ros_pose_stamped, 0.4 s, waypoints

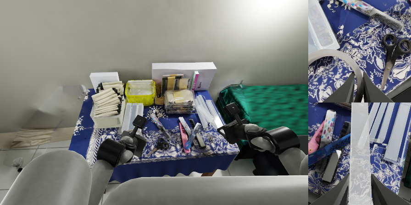R 437 -235 99, 61 28 -74, 43 -90 2, 29. L 403 117 63, 55 -30 -78, -49 -87 0, 11. Base. Camera 64 61 650, 70 -1 -72, -1 -100 0
right_pose: {position: {x: 0.4368, y: -0.2352, z: 0.0985}, orientation: {x: -0.909, y: -0.210, z: -0.352, w: 0.072}}
right_gripper: {position: 0.0289}
left_pose: {position: {x: 0.4032, y: 0.1174, z: 0.0633}, orientation: {x: 0.912, y: -0.237, z: 0.324, w: 0.083}}
left_gripper: {position: 0.0115}
base: {forward: 0.0000, left: 0.0000, turn_left: 0.000}

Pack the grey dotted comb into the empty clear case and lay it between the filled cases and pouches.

right_pose: {position: {x: 0.4243, y: -0.1783, z: 0.0941}, orientation: {x: -0.885, y: -0.299, z: -0.336, w: 0.122}}
right_gripper: {position: 0.0211}
left_pose: {position: {x: 0.3960, y: 0.1728, z: 0.0477}, orientation: {x: 0.911, y: -0.278, z: 0.293, w: 0.080}}
left_gripper: {position: 0.0037}
